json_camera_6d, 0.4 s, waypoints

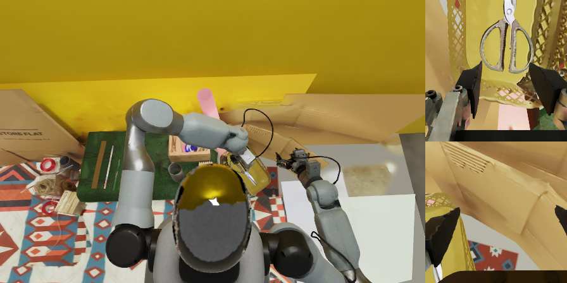R 334 41 1164, -20 -50 85, 97 -22 10, 92. L 141 86 1228, 19 31 93, -78 62 -5, 47. Camera 1232, 2 -38 -92
{"right": {"position": [0.334, 0.041, 1.164], "rotation": [-0.133, -0.841, -0.524, 0.971, -0.216, 0.101], "gripper": 0.092}, "left": {"position": [0.141, 0.086, 1.228], "rotation": [0.591, 0.723, -0.358, -0.784, 0.619, -0.045], "gripper": 0.047}}

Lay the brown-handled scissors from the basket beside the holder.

{"right": {"position": [0.334, 0.041, 1.164], "rotation": [-0.133, -0.841, -0.524, 0.971, -0.216, 0.101], "gripper": 0.092}, "left": {"position": [0.150, 0.115, 1.322], "rotation": [0.588, 0.718, -0.371, -0.796, 0.597, -0.106], "gripper": 0.048}}
